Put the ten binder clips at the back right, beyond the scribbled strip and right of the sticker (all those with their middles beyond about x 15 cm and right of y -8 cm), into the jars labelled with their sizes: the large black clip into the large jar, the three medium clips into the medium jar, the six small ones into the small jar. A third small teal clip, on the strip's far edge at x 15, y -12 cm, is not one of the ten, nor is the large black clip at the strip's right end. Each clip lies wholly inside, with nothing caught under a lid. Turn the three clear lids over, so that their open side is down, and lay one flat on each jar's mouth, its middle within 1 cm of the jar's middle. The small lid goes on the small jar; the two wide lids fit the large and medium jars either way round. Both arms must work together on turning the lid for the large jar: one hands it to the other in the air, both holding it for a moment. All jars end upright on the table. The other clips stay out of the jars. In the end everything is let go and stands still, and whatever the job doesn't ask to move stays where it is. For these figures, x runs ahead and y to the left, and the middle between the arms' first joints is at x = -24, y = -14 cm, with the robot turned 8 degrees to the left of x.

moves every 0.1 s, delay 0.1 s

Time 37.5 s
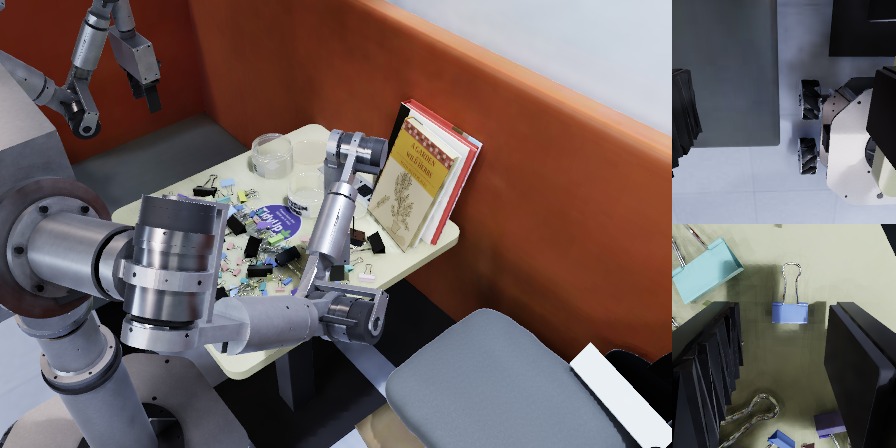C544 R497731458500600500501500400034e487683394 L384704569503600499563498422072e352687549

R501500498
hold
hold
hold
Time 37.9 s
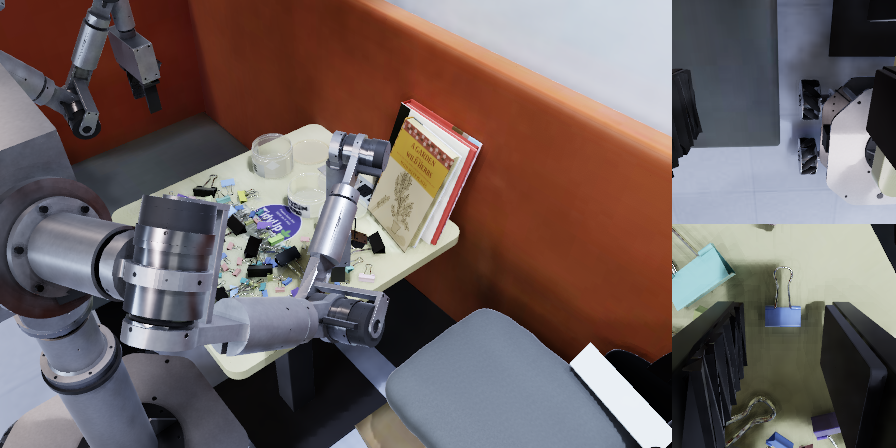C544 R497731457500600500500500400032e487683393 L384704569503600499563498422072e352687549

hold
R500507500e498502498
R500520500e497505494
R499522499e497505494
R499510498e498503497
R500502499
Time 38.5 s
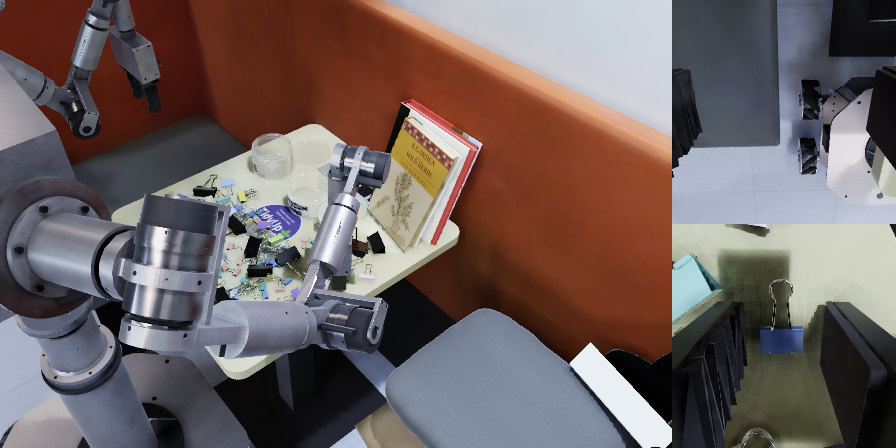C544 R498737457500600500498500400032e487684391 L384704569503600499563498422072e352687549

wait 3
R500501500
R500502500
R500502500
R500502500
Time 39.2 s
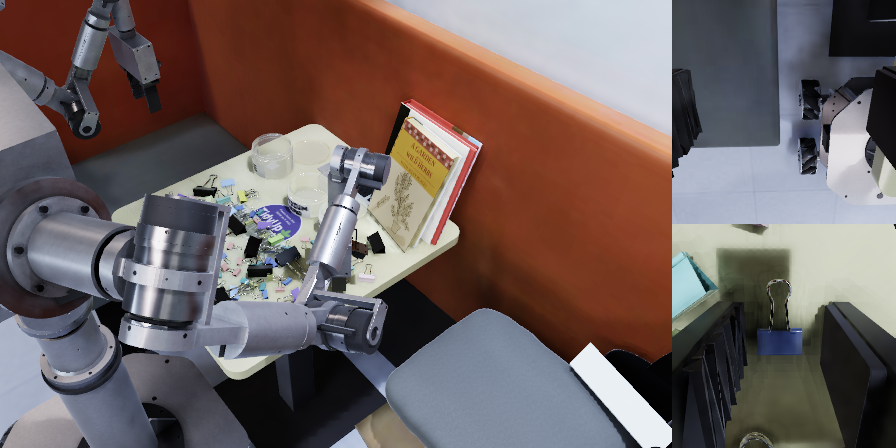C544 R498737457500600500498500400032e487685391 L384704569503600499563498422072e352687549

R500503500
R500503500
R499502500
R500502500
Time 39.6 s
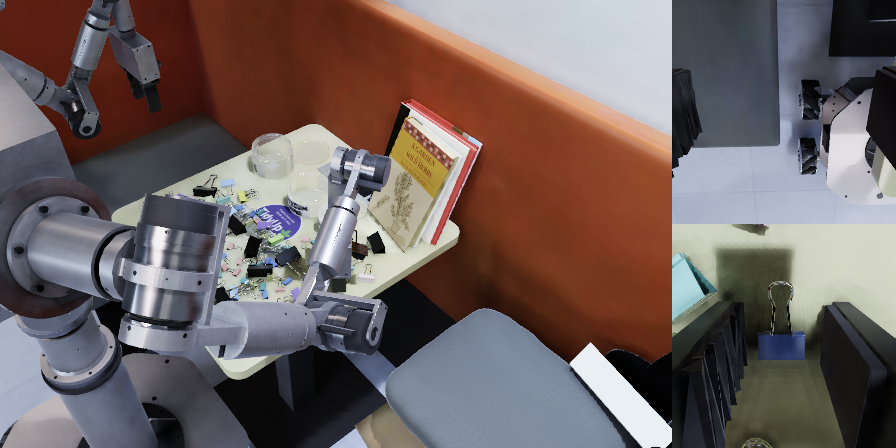C544 R498738457500600500498500400032e486685391 L384704569503600499563498422072e352687549

R500503500
R500503500
hold
R500500500
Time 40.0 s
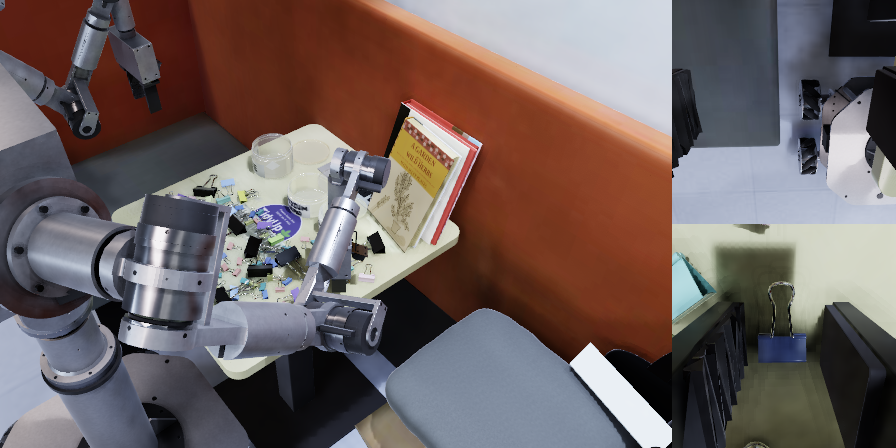C544 R498739457500600500498500400032e486685391 L384704569503600499563498422072e352687549

hold
R500500500
R500499499
R500498499
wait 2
R500500500500500500479
R500500500500500500479
R500500500500500500494
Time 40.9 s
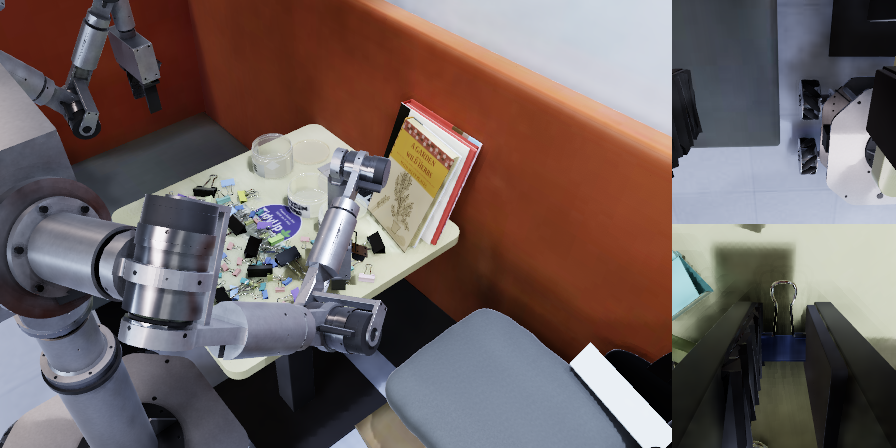C544 R497739457500600500498500400018e486685391 L384704569503600499563498422072e352687549

R499500500500500500494
R500500500500500500494
R500482500500500500504
R500463501
R500457503
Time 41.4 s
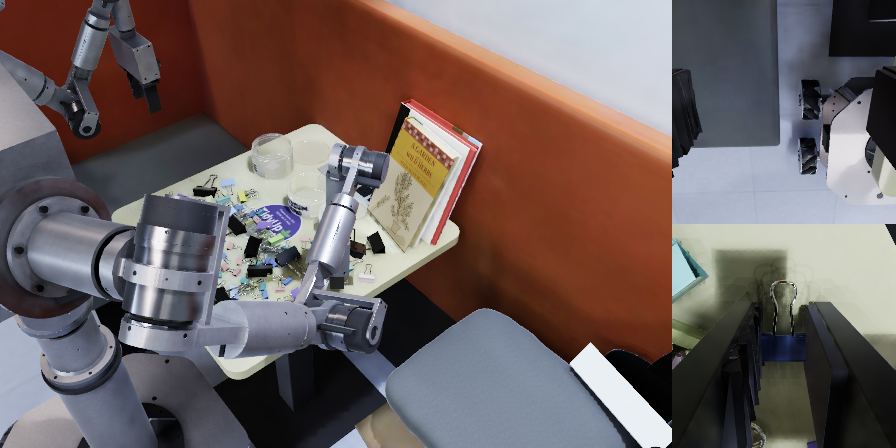C544 R497736456499600499499499400018e486685391 L384704569503600499563498422072e352687549

R501457502
R501476502
R501495502
hold
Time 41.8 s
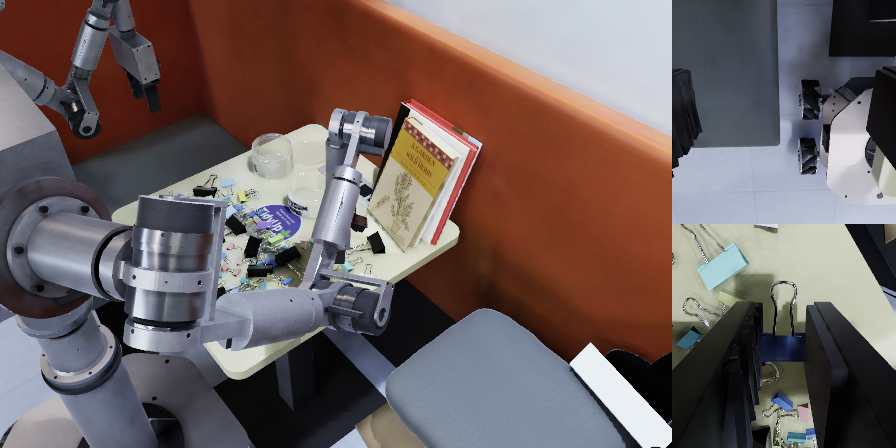C544 R497720457500600501499501400018e490679397 L384704569503600499563498422072e352687549

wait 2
R501499510502501500500e497498505
R503499536506502499500e491493517
R503499561510502498500e483486530
R499498572511501498500e477481536
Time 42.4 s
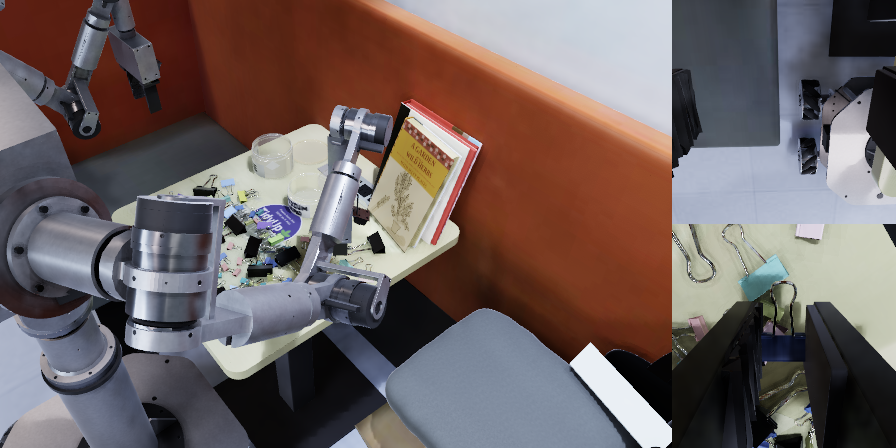C544 R499720468501600507496507400018e487677401 L384704569503600499563498422072e352687549

R494499570509499497500e475478536
R489501556507497496500e477481529
R490500534504498497500e485488517
R495499513e494494507
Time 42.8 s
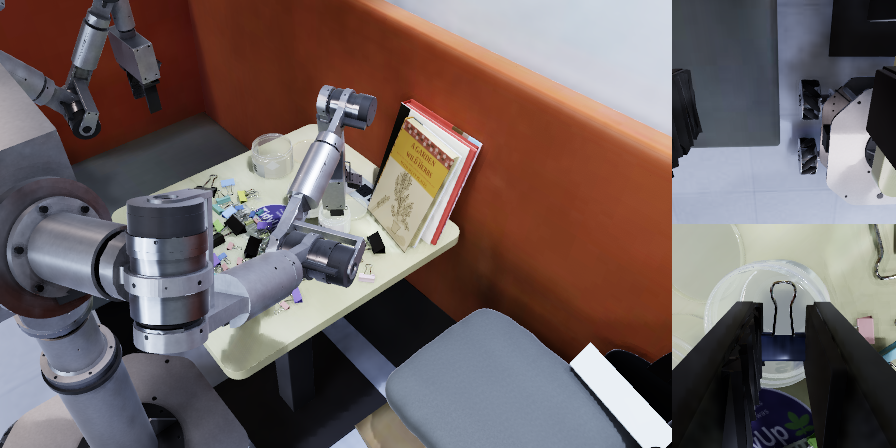C544 R496720494506598519499519402018e478670414 L384704569503600499563498422072e352687549

R498499503
hold
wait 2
R501503500501499500500
R502507501
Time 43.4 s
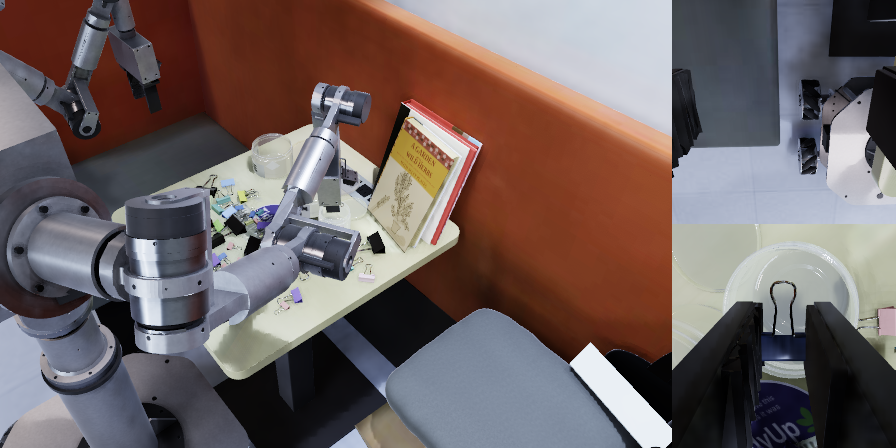C544 R495721496506598520499520402018e476669415 L384704569503600499563498422072e352687549

R501511501
R501513502
R501512502
R500512502
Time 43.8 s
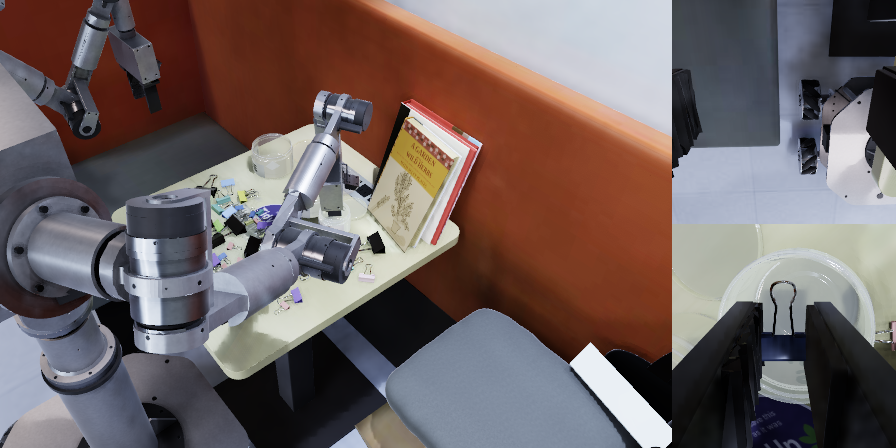C544 R496725497507598521500521402018e476670415 L384704569503600499563498422072e352687549

R500513502
R500513502
R501513502
R501513502e505499500
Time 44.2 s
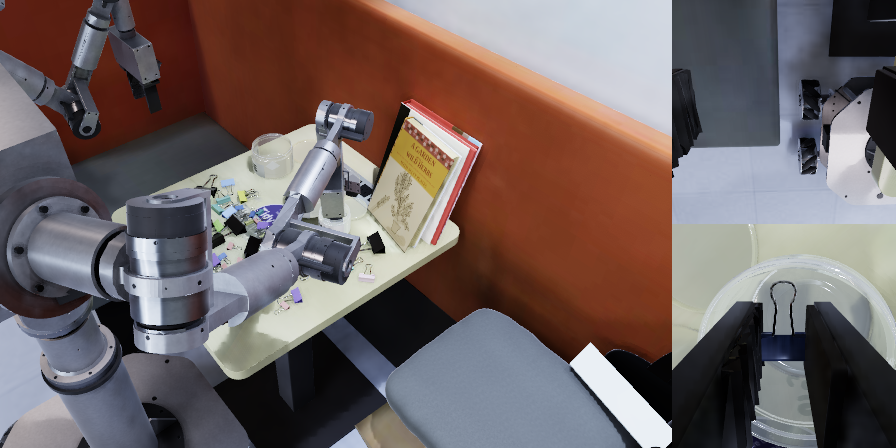C544 R497731498506598521499521402018e476670415 L384704569503600499563498422072e352687549

R500508501
R499502500499500500514
R500500500500500500505
R500500500500500500494
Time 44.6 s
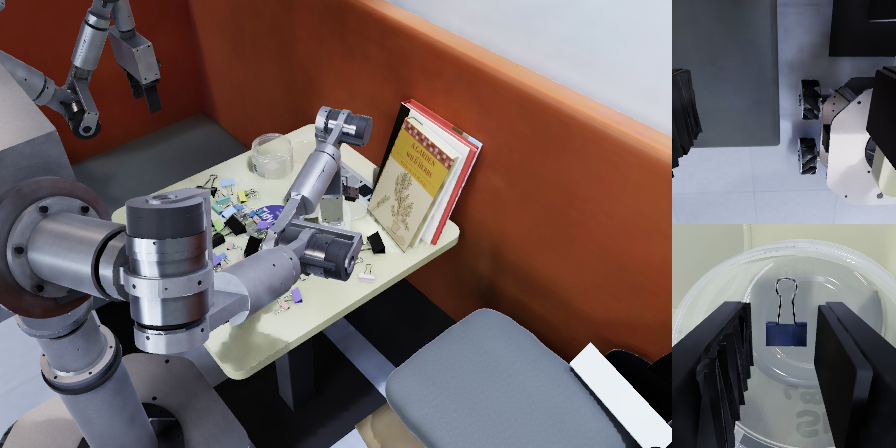C544 R496734499506598520500520402026e477670415 L384704569503600499563498422072e352687549

hold
hold
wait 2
R499487497
R498475495
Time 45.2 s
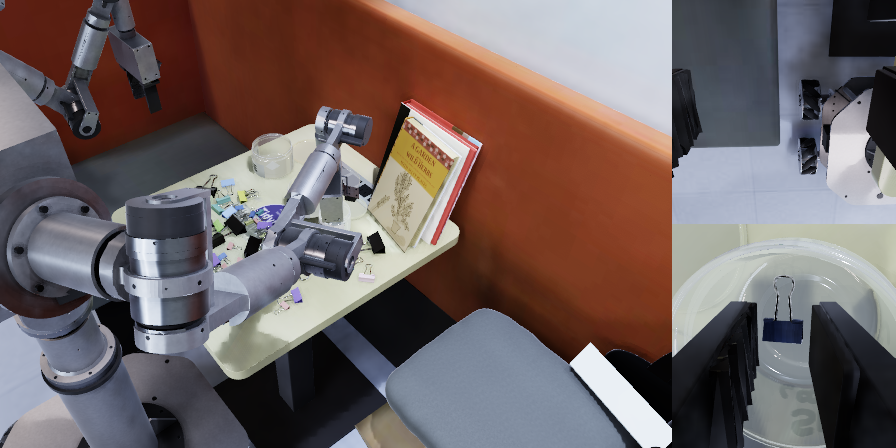C544 R496733498506598520500520402022e477669415 L384704569503600499563498422072e352687549

R499472495
R499471495
R500477498501500500516
R501483501501500500516
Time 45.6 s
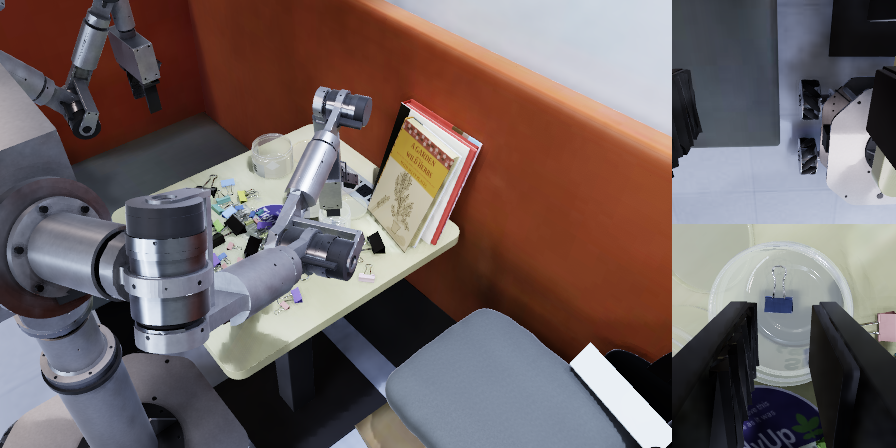C544 R495723496506598519501519402022e478669415 L384704569503600499563498422072e352687549

R500491500
R500497501
hold
hold
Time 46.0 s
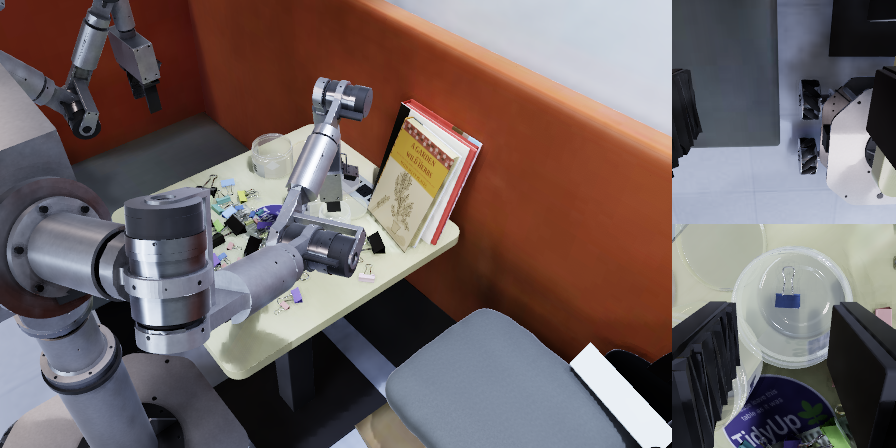C544 R496718496506598521501521402038e478668415 L384704569503600499563498422072e352687549

R501502497499498500500e501501499
R504505488497494500500e502504496
R507509478495488499500e504507492
R509513471493484499500e506510489
R510514465492482499500e506511487
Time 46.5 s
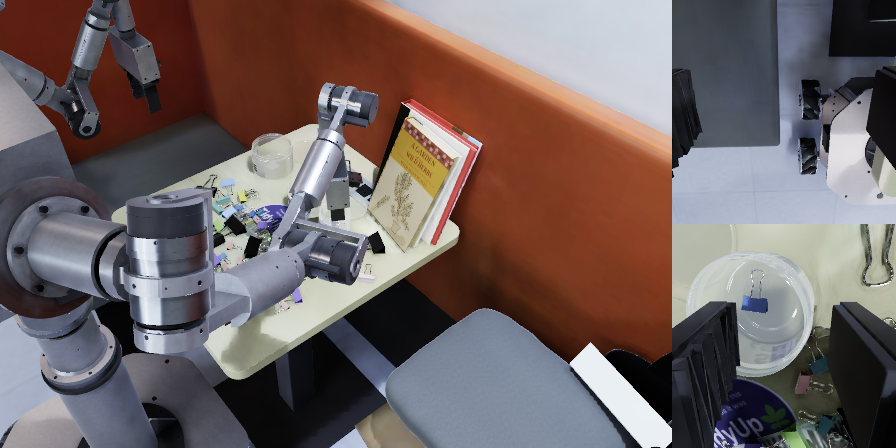C544 R497720489504599515514515402038e480670413 L384704569503600499563498422072e352687549

R510514463492480500500e506512485
R509514463492481501500e506511485
R507511467493483501500e504510487
R505508474495487501500e503508489
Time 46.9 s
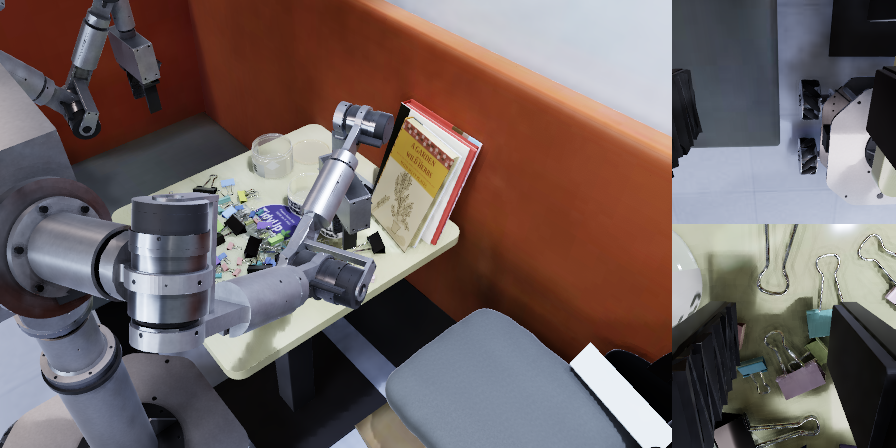C544 R501726474501600504543503410038e482675407 L384704569503600499563498422072e352687549

R503505485497493501500e502505493
R502502495e501502498
hold
hold
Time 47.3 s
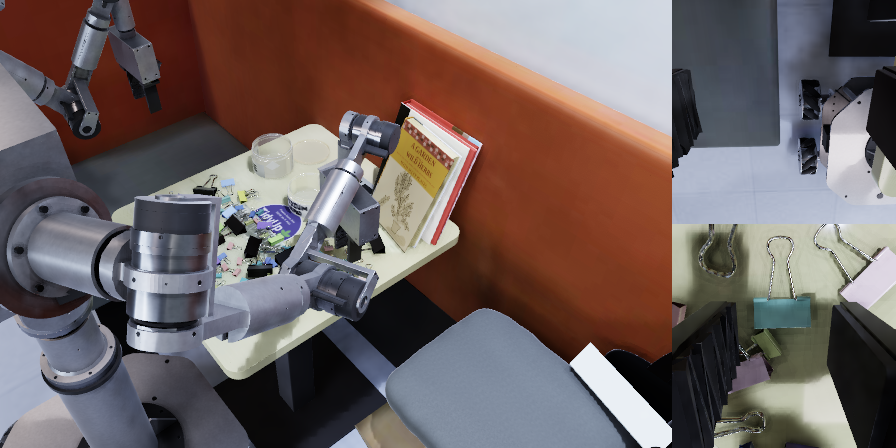C544 R502728468500600500551500414038e483677404 L384704569503600499563498422072e352687549

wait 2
R500506500500499500500
R500512501
R500513502500498500500
R500513501
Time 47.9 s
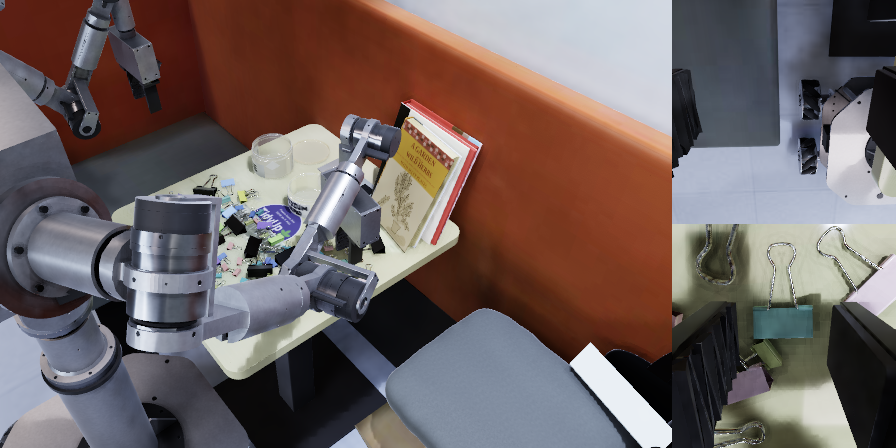C544 R503731468500600501552501415038e483677404 L384704569503600499563498422072e352687549

R500511501
R500511500
R499513500
R499509499
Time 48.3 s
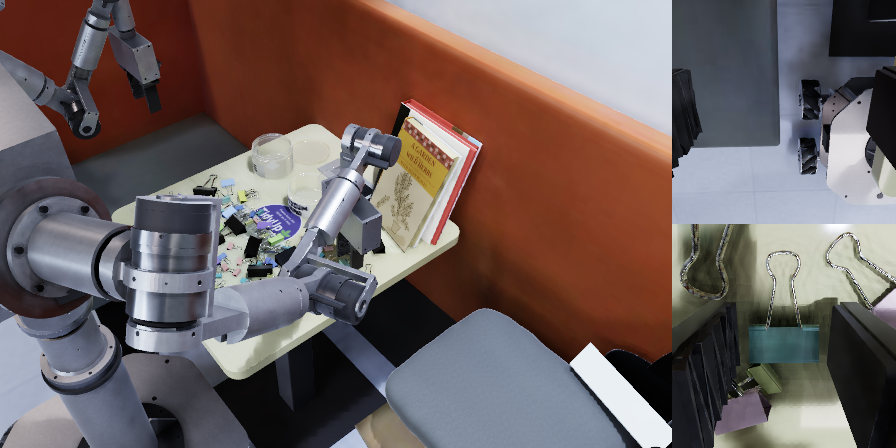C544 R503736469500600501553501415038e482678403 L384704569503600499563498422072e352687549

R500505499
R500502500500499500486
R500500500500499500486
R500500500500500500494
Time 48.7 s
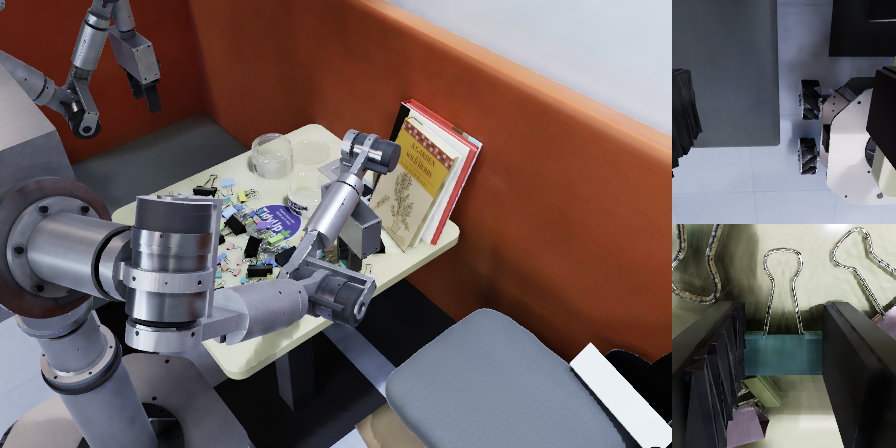C544 R503738469500600501553501415031e482678403 L384704569503600499563498422072e352687549

R500500500500500500494
R500500500500500500494
R500482500500500500504
R500464500
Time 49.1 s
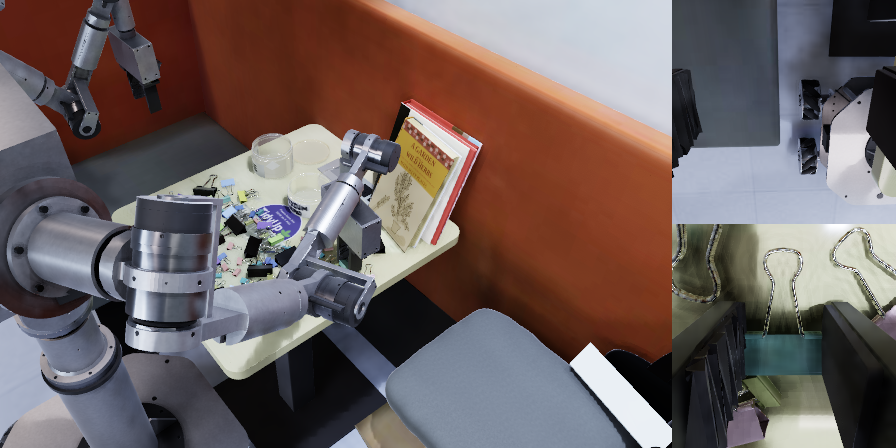C544 R503737468500600500554500416031e482678403 L384704569503600499563498422072e352687549

R501459502
R501459502
R501476502
R501494502
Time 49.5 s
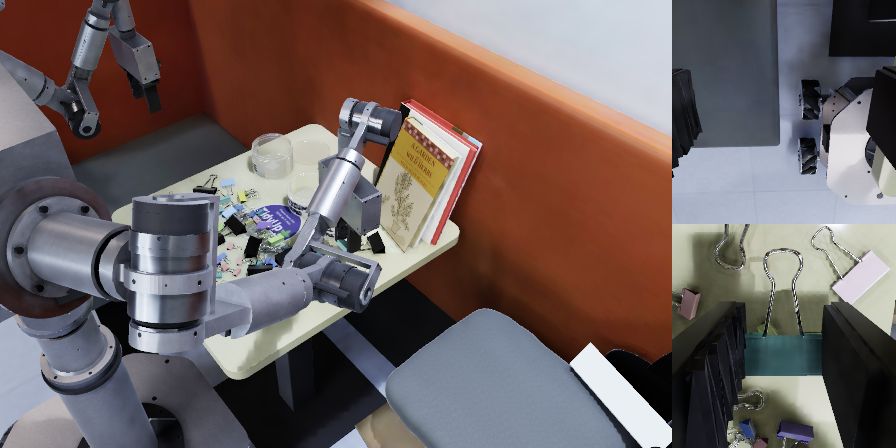C544 R502721469500600500554500416031e484674406 L384704569503600499563498422072e352687549

hold
hold
R498501506502499499500e498500501
R493502524506495497500e494500504
R484503545511490495500e489498508
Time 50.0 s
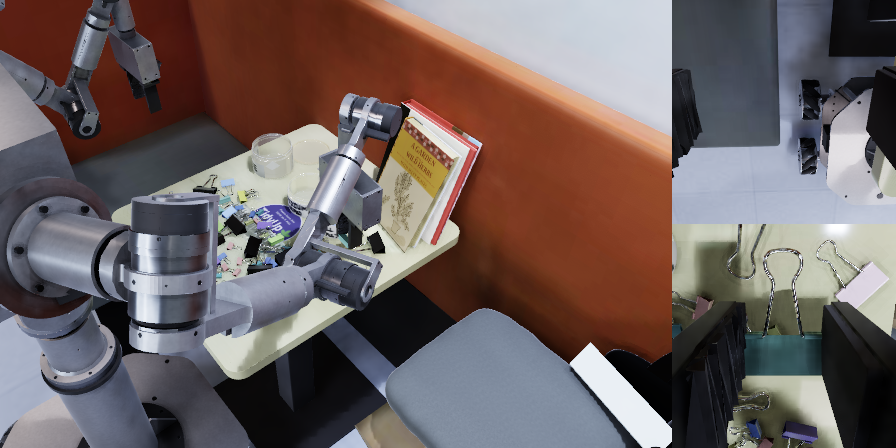C544 R502720472501600503555502417031e484674407 L384704569503600499563498422072e352687549

R474502560515487494500e485498511
R467498566516486494500e484497512
R462494566517485494500e483496512
R461492558516486495500e484497509
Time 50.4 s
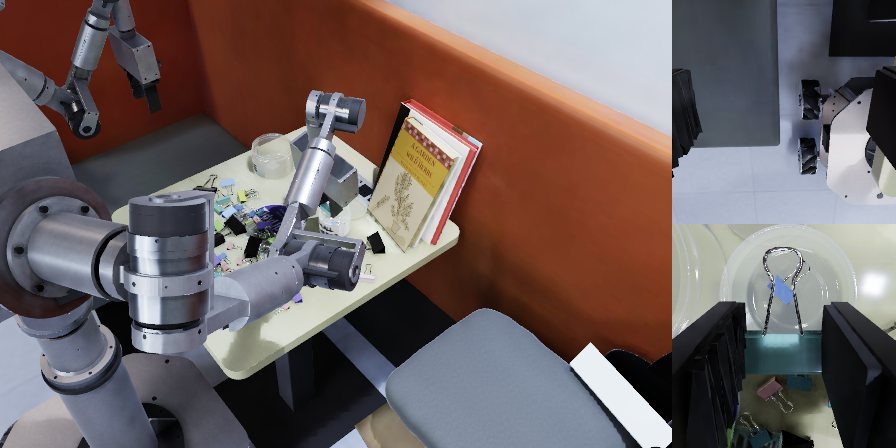C544 R493721494507597524568513428031e479673411 L384704569503600499563498422072e352687549

R467492544513490497500e488498507
R479495525507494498500e492498504
R492498508502498499500e497499502
R498499501
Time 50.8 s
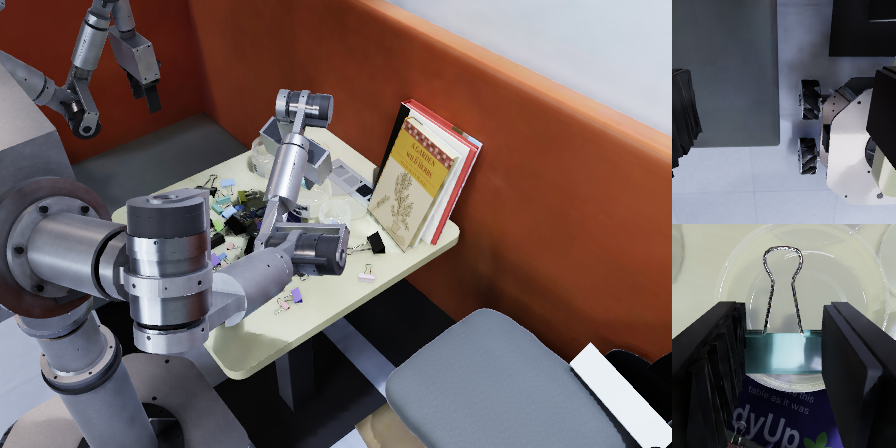C544 R479718514507590543580521444031e473672414 L384704569503600499563498422072e352687549

hold
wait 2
R502506500
R504511498
R504510497
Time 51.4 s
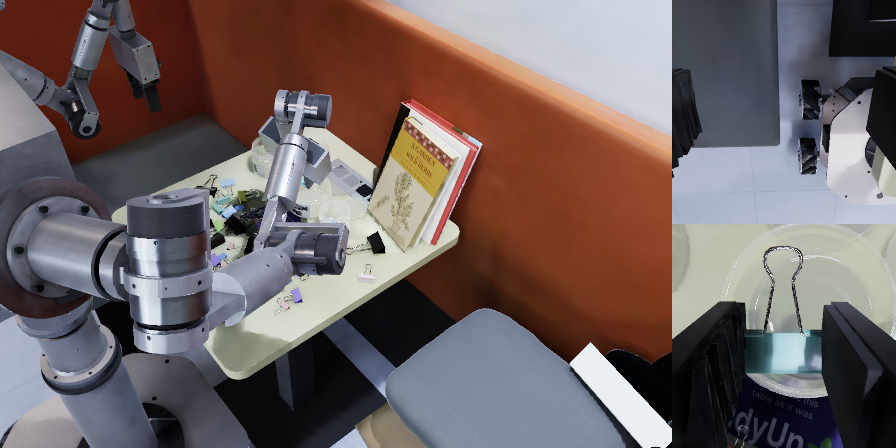C544 R479719515507590544580521444031e473672414 L384704569503600499563498422072e352687549

R503510502
R501512505
R500512505
R501512506
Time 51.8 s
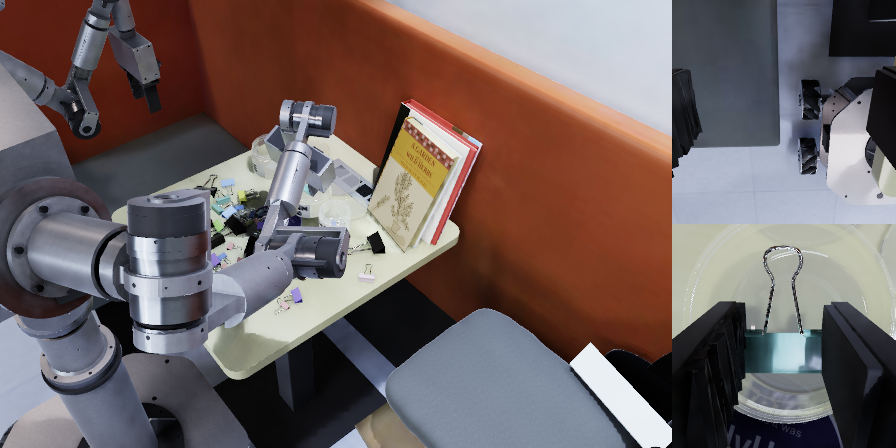C544 R481724515507590544580521443031e473673413 L384704569503600499563498422072e352687549

R501512506
R500512505
R500512505
R501512506
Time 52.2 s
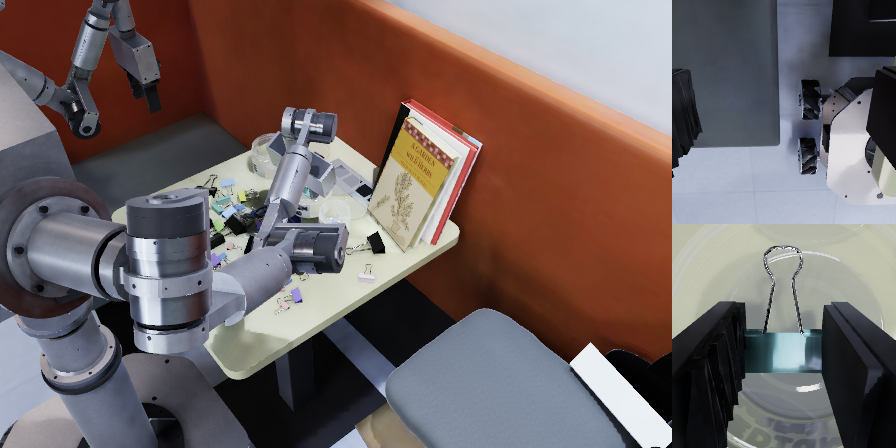C544 R481729517507590544580521443031e472672414 L384704569503600499563498422072e352687549

R501512505
R500506502500499500514
R500501501500499500507
hold
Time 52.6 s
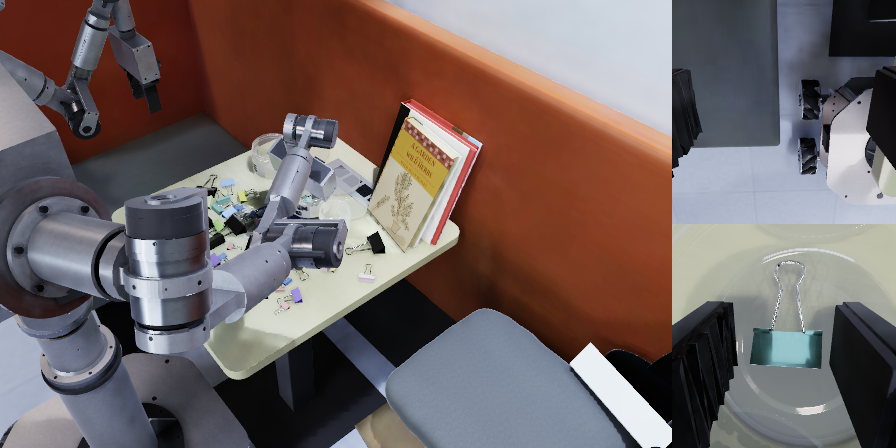C544 R482733519507590543580521444040e472671416 L384704569503600499563498422072e352687549

hold
hold
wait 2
R499487493
R498474487
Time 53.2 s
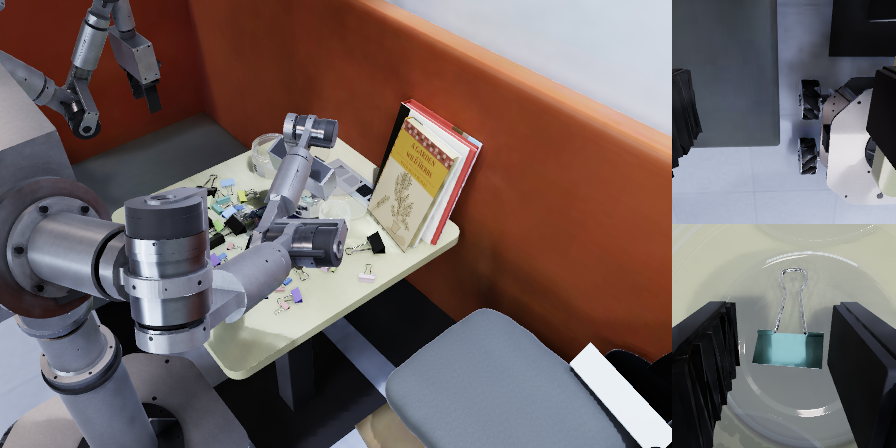C544 R481732519507590543581521444038e472671416 L384704569503600499563498422072e352687549

R497471485
R498470486e511503494
R499476493500500500508e510498499
R501482499500500500508
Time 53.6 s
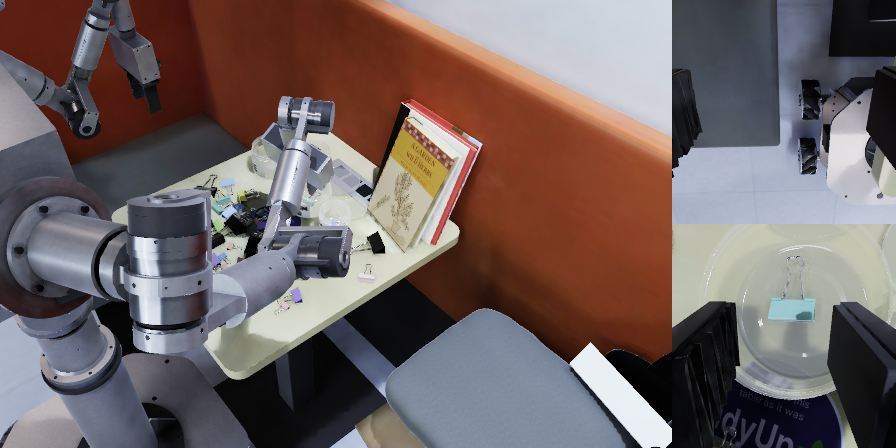C544 R480720513506590543581521445041e475673413 L384704569503600499563498422072e352687549

R501490501
R501498501
hold
hold
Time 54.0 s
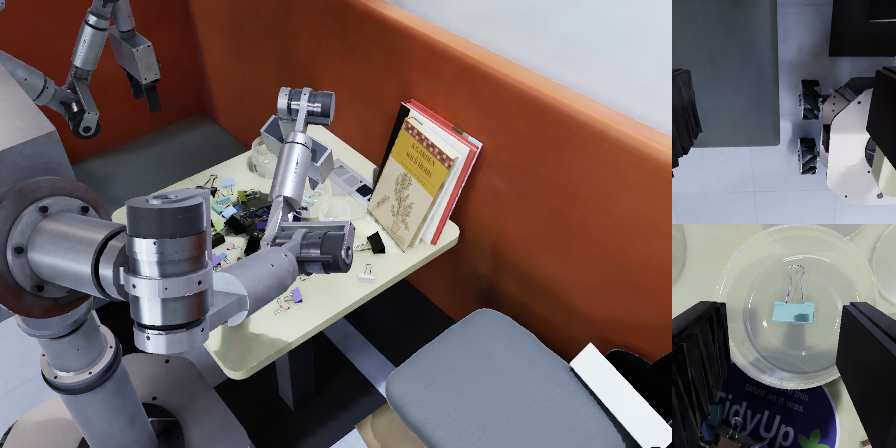C544 R480716513507590543581521445046e476672413 L384704569503600499563498422072e352687549

R503501497499499499500e501501499
R511504488497497498500e504502497
R520508476493495497500e509503493
R529510466490492497500e513503491
R534511458488490497500e515504488
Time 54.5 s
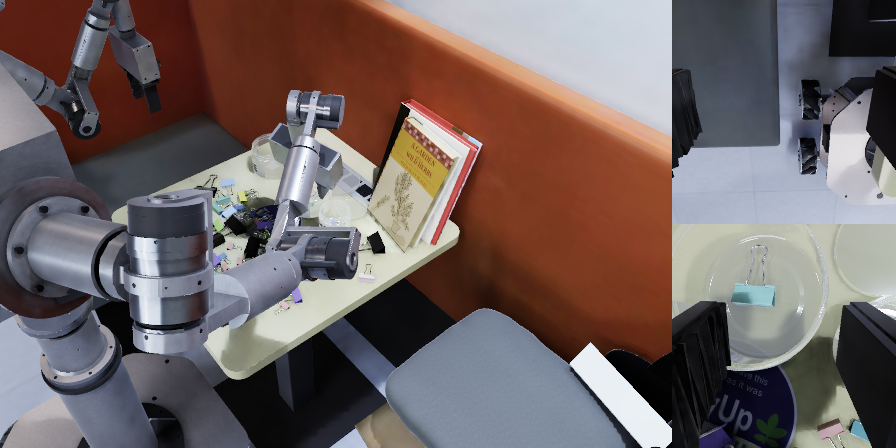C544 R486719506507593537585514449046e479673411 L384704569503600499563498422072e352687549

R537511450486489497500e517505486
R536509446487488498500e518505484
R534507445487487500500e518505482
R529506446487488501500e517504484
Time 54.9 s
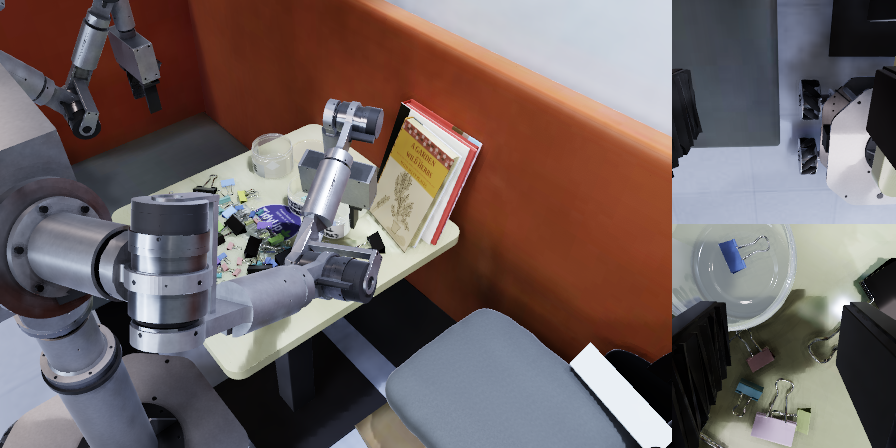C544 R501723483505598518594502465046e486675405 L384704569503600499563498422072e352687549

R525503450489489502500e515504484
R520501457491490502500e512503486
R514500468494493502500e509502489
R508500482497496501500e505501494
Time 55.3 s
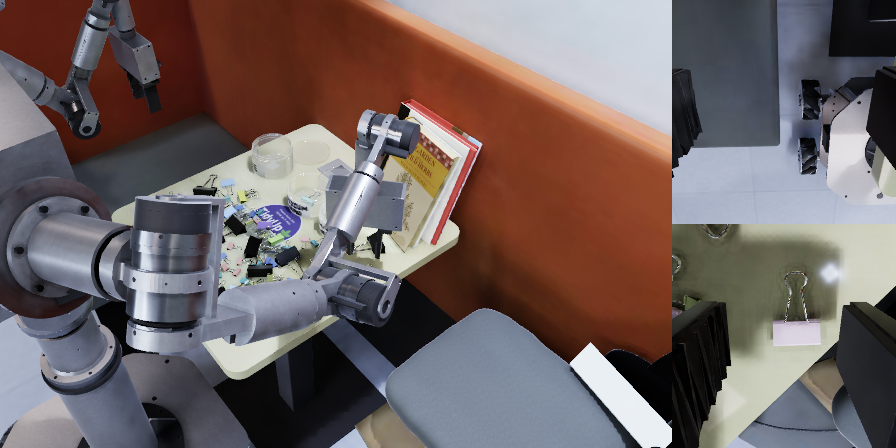C544 R511724463500600502598500481046e492676399 L384704569503600499563498422072e352687549

R503500494e502500498
hold
hold
hold
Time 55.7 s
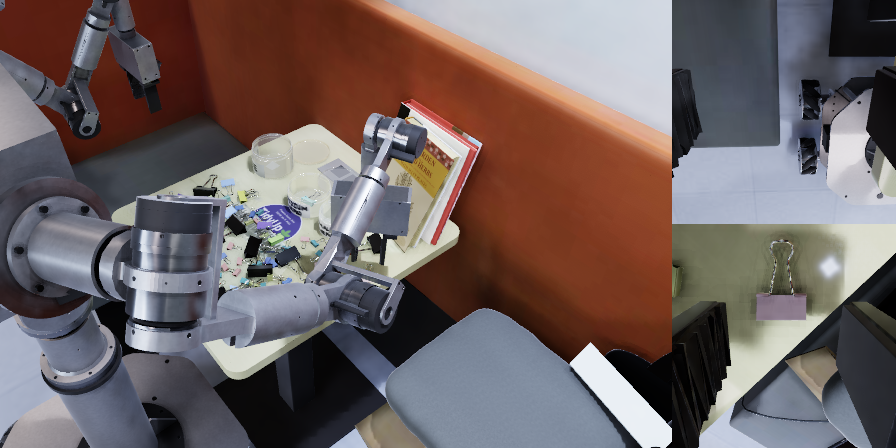C544 R512724460500600501599500483046e492676398 L384704569503600499563498422072e352687549

hold
R500506500
R500512499499501500500
R499513499
R499513499
R499514499
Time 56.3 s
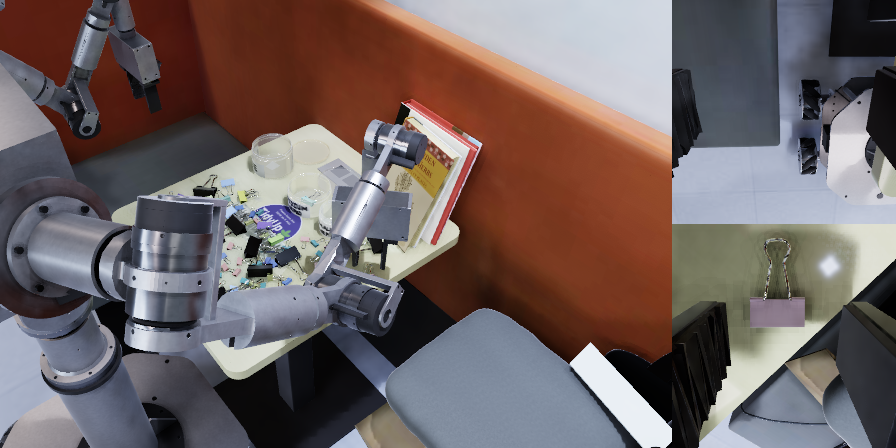C544 R513728460500600500598500483046e492677397 L384704569503600499563498422072e352687549

R499514499
R499514499
R499509499
R499509499
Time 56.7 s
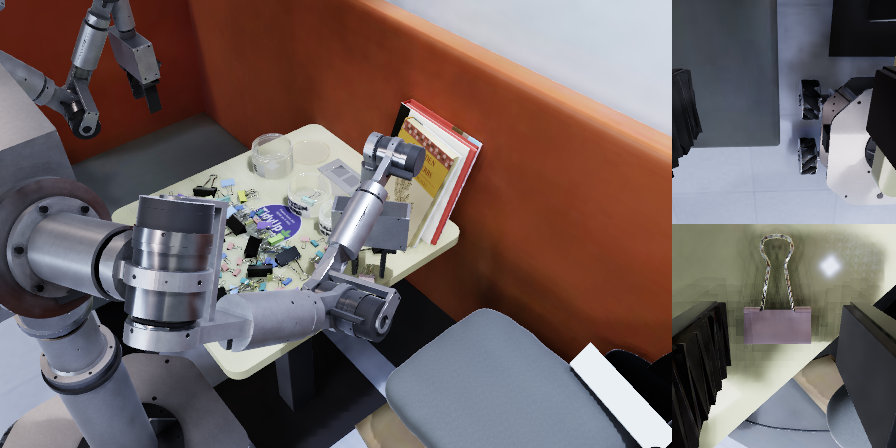C544 R512733460500600500598500482046e491679396 L384704569503600499563498422072e352687549

R500512500
R500509499
R500505500
R500502500500500500478
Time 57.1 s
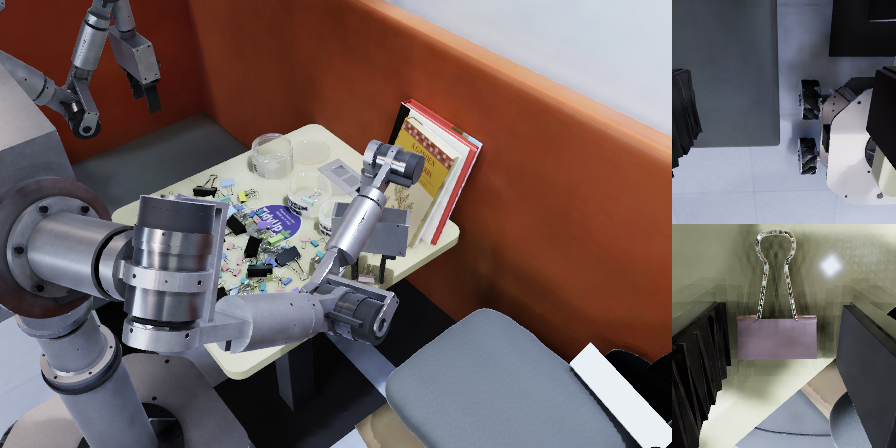C544 R512737459500600500598500482046e490680395 L384704569503600499563498422072e352687549

R499501500500500500478
R500500500500500500493
R500500500500500500494
R500500500500500500494
R500482500
R500464500
